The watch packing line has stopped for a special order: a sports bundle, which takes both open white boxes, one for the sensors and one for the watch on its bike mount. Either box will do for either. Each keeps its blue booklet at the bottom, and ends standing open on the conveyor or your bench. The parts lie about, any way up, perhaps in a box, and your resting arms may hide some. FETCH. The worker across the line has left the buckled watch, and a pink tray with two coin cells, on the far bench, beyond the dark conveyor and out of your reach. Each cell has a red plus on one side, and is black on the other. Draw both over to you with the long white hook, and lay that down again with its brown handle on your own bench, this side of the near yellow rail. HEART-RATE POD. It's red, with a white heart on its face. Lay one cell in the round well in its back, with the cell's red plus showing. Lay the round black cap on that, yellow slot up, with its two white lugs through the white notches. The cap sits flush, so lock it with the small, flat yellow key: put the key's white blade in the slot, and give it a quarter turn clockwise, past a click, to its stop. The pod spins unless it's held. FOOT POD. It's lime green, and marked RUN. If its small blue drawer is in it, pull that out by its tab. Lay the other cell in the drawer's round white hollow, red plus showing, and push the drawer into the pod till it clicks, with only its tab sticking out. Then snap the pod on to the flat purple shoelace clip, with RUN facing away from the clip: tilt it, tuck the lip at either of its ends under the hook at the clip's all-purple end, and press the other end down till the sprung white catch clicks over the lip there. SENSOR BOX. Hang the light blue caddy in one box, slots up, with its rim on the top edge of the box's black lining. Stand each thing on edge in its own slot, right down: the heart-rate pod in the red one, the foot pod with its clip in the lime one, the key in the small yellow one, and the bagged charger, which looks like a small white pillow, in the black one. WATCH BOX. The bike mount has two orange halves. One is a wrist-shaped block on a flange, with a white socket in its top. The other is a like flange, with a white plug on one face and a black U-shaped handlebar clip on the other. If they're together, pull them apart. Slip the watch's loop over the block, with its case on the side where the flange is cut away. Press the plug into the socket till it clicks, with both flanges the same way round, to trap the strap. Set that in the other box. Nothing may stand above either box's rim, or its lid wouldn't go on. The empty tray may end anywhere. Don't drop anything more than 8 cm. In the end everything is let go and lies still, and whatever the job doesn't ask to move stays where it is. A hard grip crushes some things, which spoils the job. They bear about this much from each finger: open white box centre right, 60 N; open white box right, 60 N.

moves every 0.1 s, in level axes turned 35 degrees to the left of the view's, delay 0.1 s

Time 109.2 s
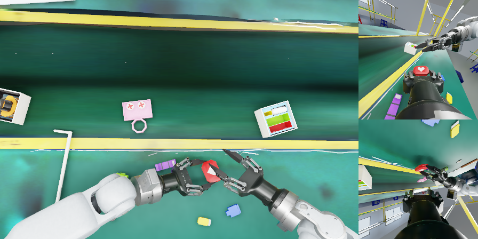C548 R514680393473543586406470486059e555593258 L513700384583544465483461410067e366634421

R430485505505487508500 L475475516467481506490
R431488503504487508500 L475476517468481506490
R458491502503492505500 L475477516468481507490
R487497500501498502500 L475476515468482507490
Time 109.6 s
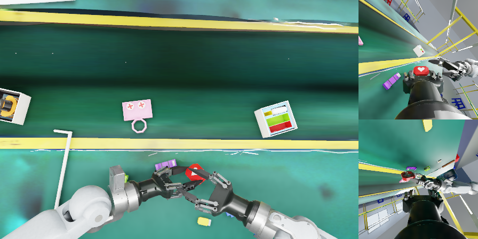C548 R489674395455534583413462468061e556598264 L502692390588537470512421440067e349633414

L475475515469482506490
R502503499 L475473516468481506490e467485486
R504507498 L477469517468481505490e468482487
R502502499 L475474515468482506490
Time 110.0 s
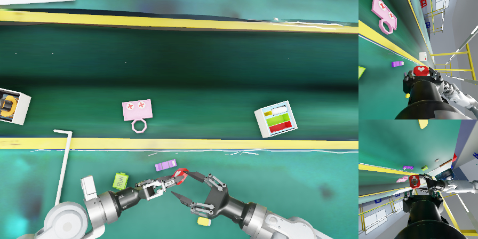C548 R486674395454532583414461467062e556599265 L491683397591534478533406491067e336627410

R502501499 L487482510483490503490
L497493501498498500490
L502496500
L502497501
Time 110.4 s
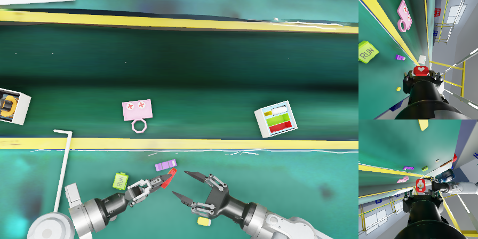C548 R487674394454533582414461468062e556599265 L486679400592534482537408515067e330621408

L502496502
L501497502
L501497502
L501498501
hold
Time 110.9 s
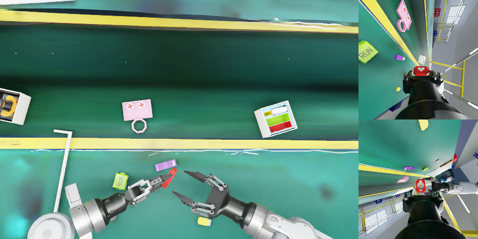C548 R487674394454533582414461468062e556599266 L486678400593534483536408515067e330622408

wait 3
R496505504500501499500
R494508507
R490508506500500499500
R494509505
R495506503
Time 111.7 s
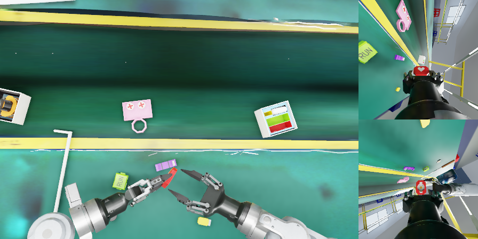C548 R485676397456534583413463469062e557601268 L486678400593534483536408515067e330622408

R496505504
R497504505
R496504506
R496504506
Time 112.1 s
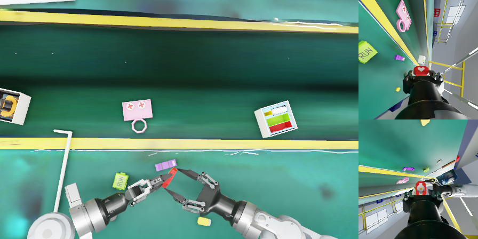C548 R484678399456534583413463469062e557603271 L486678400593534483536408515067e330622408

R497503504500501500460
R499502502500501500460
R498500500500500500460
R499501500500500500460
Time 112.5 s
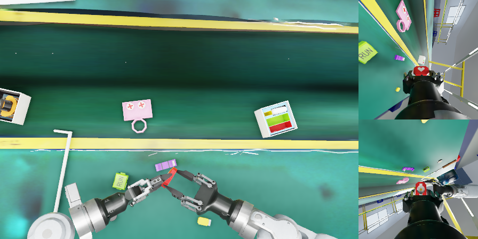C548 R483679400456534583412463469048e557604272 L486678400593534483536408515067e330622408

R500501500500500500460
R500501500500500500460
hold
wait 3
L500500500499500500514
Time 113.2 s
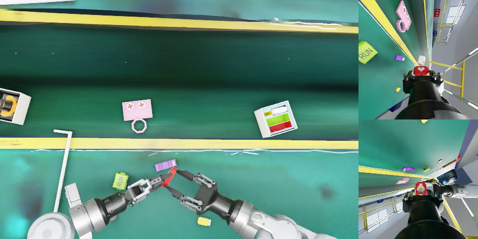C548 R483679400457534583412463469048e557604272 L486678400593534483536408515067e330622408

L500500500499500500513
L500500500500500500511
hold
hold
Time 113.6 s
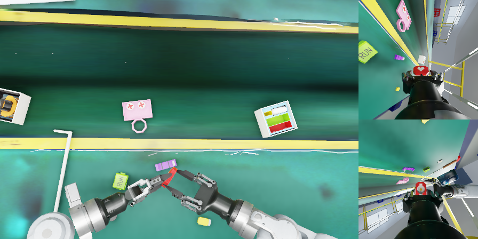C548 R483679400457534583412463470048e557604272 L486678400593533483536408515079e329621408

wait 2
R503504494492503501490 L485495503
R507508488484507501490 L469489506
R509510488479510501490 L471492512503501506500
R505510492477511502490 L481499516505501511500
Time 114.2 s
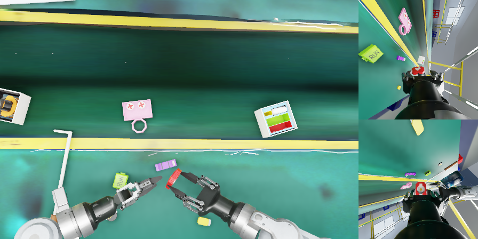C548 R485683396462548579411458484048e557602271 L479676403592535483538409515079e326614409

R503509494476510502490 L501505526509501516493
R502509495477510502490 L514515534513501521493
R504509496477510502490 L522512537514501521488
R504512495476510502490 L521514538514500522492
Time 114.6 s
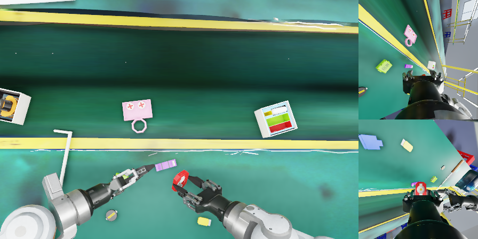C548 R488690391472575561412454516048e559602278 L479681414579561489561421501073e331614413

R507512497477511501490 L520516538513500523489e556537518
R508513497477511501490 L520517537513500523493e565533519
R508514497476511502490 L520517539513500522489
R510515498476511501490e496511541 L519519539513500523493
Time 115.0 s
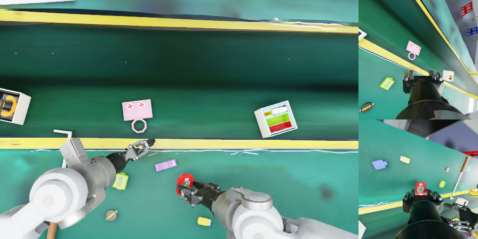C548 R489696387477592533419463546048e559605292 L487688430553584504584447487060e355627421

R511515498476511501490e493511540 L518521539513500524489
R508516497475512502490 L518520539513500524492
R510516497475512501490 L516521540513500525489
R511516497476512501490 L515522541513500525493e578478508
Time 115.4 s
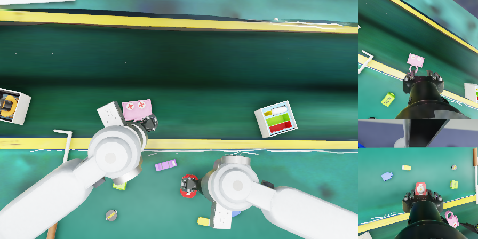C548 R491702383477597500429483568048e557608309 L495695445523595521596482480048e385628428

R510518498482510500490 L506515526508499515495e545477508
R508520500487507500490e493494528 L496506513503498506500
R503513499493504500490e497491518 L494503505
R507505501 L498501501e499495503
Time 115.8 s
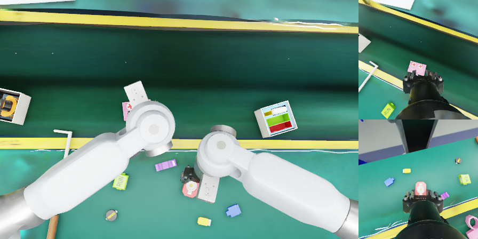C548 R493709382474594479438500578048e553609321 L498699453506595530598501479043e402623430

R503500501 Le499496503
L498501501
L498501501
hold
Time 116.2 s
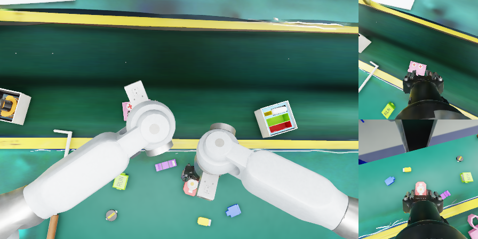C548 R494710382475594479438501578048e553608323 L498699453506595530598501479043e402622431

hold
hold
hold
hold
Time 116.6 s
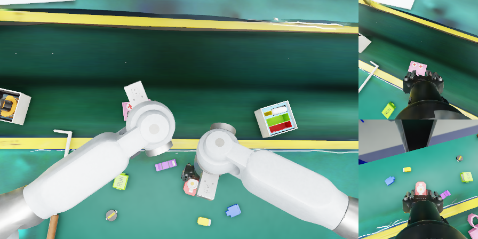C548 R494709382475594479438501579048e553608323 L497699453505595530598501480042e402622431

hold
R500500500500500500514 L502512508500500499488
R500500500500500500511 L504525515500500499488
R500500500500500500509 L501531513500500501491
Re502486506 L500528507e507499499
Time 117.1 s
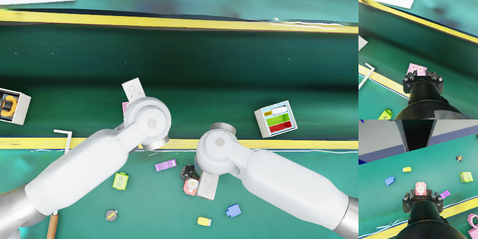C548 R494709382475594479438501579057e553608323 L499705457506595531598500480032e403622430

Re503483508 L500517502e504494502
R502500500 L499506503
R502487499501500500500 L502500501500500500469
R506474499502500500500 L501500500500500500469
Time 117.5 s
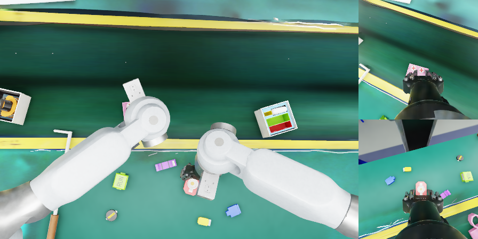C548 R495709382475594479438501579058e554603323 L498711459505595530598501480027e405621430

R523471490510500499500e520466465 L502499499500501500478
R536477479517500498500e525465435 L501500499500501500478e501490505
R542480466517499498500 L501500499500501500478e502488506
R535480465517499499500
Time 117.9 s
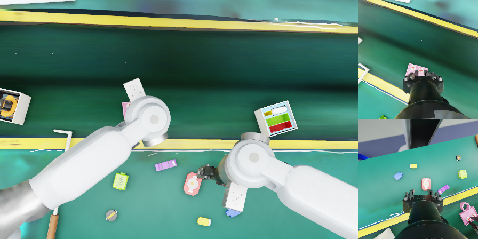C548 R507699378478598495438490578058e560595305 L499711458505595530598501479023e405620431

R534479467518500499500
R533479467518499500500
R515488479510500501500 L499488487500503500490
R498496491502501502500 L499475475500506500490e492482511
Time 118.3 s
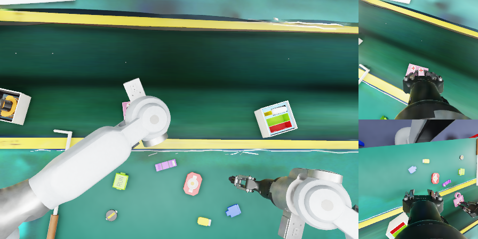C548 R523692366482597519436474572058e560587272 L498711458505595530598501479023e405619432

R490498500 L501474458500511499490e491482511
R493499500 L500479448501514499490
R493499500 L496491439500516500490
R493499500 L498496438499516500490
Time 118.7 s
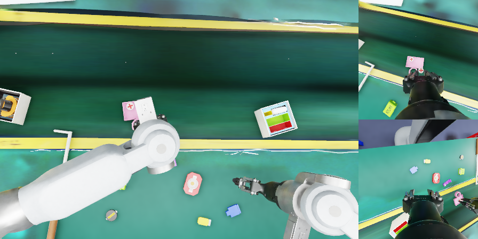C548 R524691365482596520437473572058e559587269 L498702441511595530593501464023e401614435

R495500499 L495501438499515501490e503495502
R496500500 L495501438500515500490e507492502
R498500500 L497499439500516500490
L496500439500516500490
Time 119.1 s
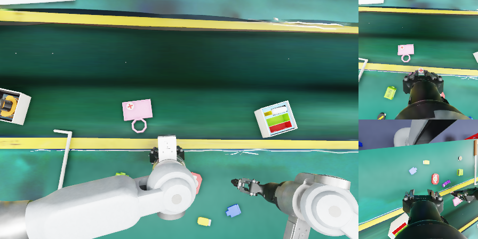C548 R522691365481596520437472572058e559586269 L497701417517595527584501445023e402614435

L495503440500516500490
L493507438499516501490e520497496
L493510439499515501490e525496495
L495511443500515501490
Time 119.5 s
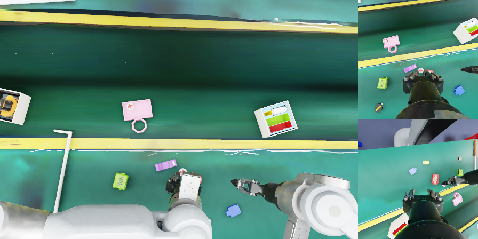C548 R522691365481596520437472572058e559586269 L495703393522595522569501428023e408615433

L495509467500509501490
L496505489
L498502501
L498502501
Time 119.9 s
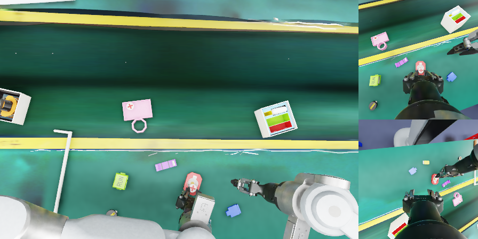C548 R522691365481596520437472572058e559586269 L495705381524595520561501421023e413615431

L498502501
L498502501
L498501501
L499501501
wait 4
L504501503
L508501506
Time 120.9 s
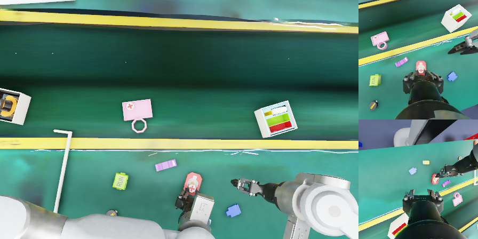C548 R522691365481596520437472572058e559586269 L494705381524595520561501421023e414615431

L509500506
L506501502e510486503
L502503500e510485503
L500505501
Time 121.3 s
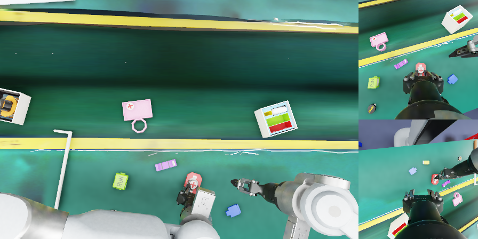C548 R522691365481596520437472572058e559586269 L497706383524595519562501421023e415613431

L500508500
L501505499
L499505498e506494500
L500505498e507493500
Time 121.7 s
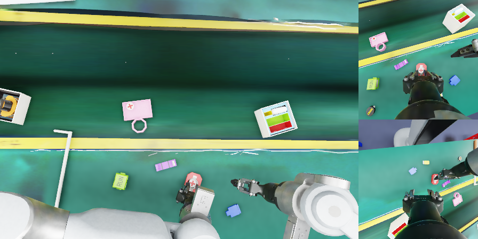C548 R522691365481596520437472572058e559586269 L497708383524595520562501421023e417611432

L501502500
hold
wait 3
L500500500500500500514
L499500500500500500507
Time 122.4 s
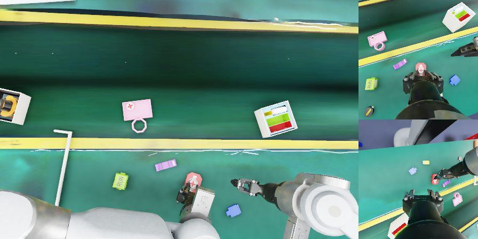C548 R522691365481596520437472572058e559586269 L497709383524595520561501421023e418610432

hold
hold
hold
hold
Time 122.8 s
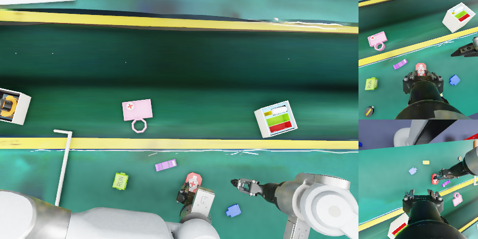C548 R522691365481596520437472572058e559586269 L497709383524595520561501421029e418609432

L491488500
L482475501500501500500
L464478505500503500505
L447488509500505499505
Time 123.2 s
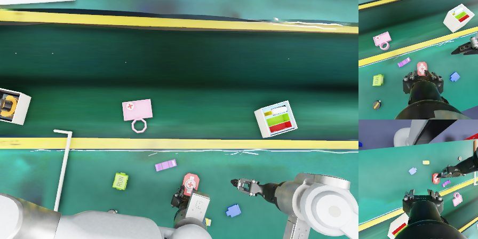C548 R522691365481596520437472572058e559586269 L491704384523595520561501421030e412606435

L436496510499505500509
L436495507499506500506
L438494508500506500509e437480509
L437495507499506500506
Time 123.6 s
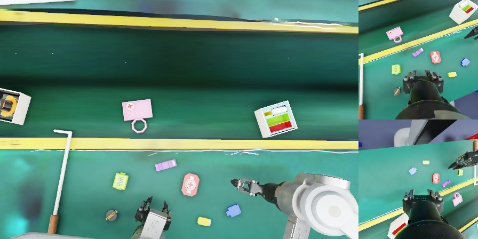C548 R522691365481596520437472572058e559586269 L466702391525595519556502417039e388600441

L438495508499505500509
L436495508499505501506
L437495508499505500509
L437495509500504500506e404478457
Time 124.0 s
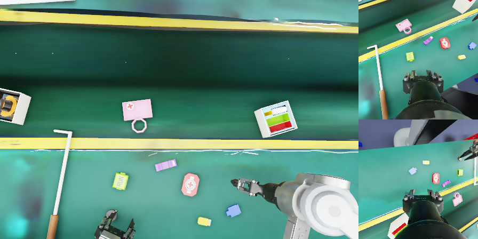C548 R522691365481596520437472572058e559586269 L440700396527595517549501413048e358590438

L463497503e443490470
L489499497
L502499498
hold
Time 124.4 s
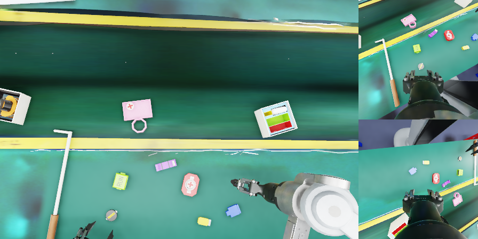C548 R522691365481596520437472572058e559586269 L427699397527595516548502412053e337586429

hold
L508513503499501500489
L514526507499500500489
L511528511501499500492
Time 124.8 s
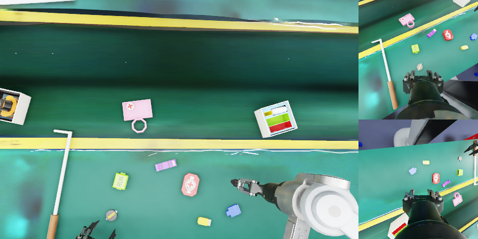C548 R522691365481596520437472572058e559586269 L429702397527595514546500411047e340587430

L506525508
L503516504
L500508503
L500502501500500500460
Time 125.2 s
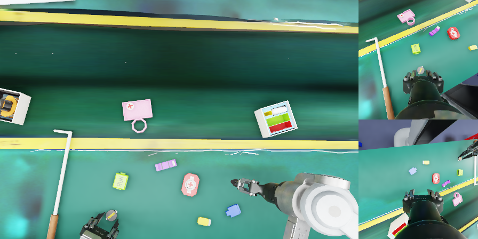C548 R522691365481596520437472572058e559586269 L432710400527595515547501412042e347591434

L500501500500500500460
L499501500500500500468
L499501501500500500468
L499501500500500500468
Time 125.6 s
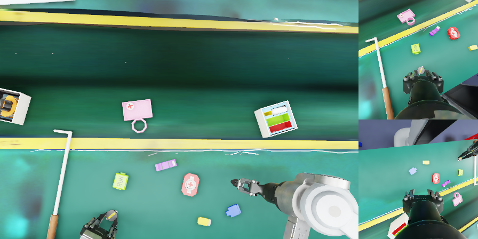C548 R522691365481596520437472572058e559586269 L432710399527595515547501412032e348591434

L511488498500496500490
L522475495500493500490
L544472490501490498490e541520513
L554479487501486499490e561531514
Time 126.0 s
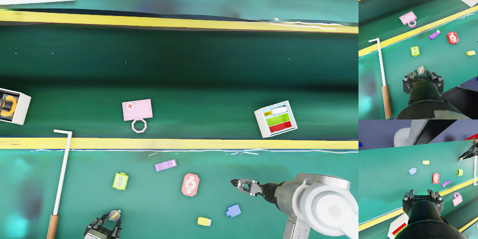C548 R522691365481596520437472572058e559586269 L437705398524595518554502416032e355593436

L559489483499485499490
L560495488500484498490
L558499489501483499490
L558500488500483500490
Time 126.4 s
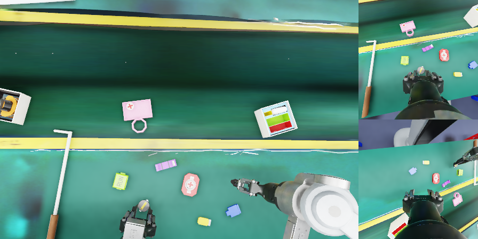C548 R522691365481596520437472572058e559586269 L460701391520595523572501431032e383606439

L558502489500484499490
L558503490501483499490e569506483
L556509489500483500490e567502478
L558511494502484500490
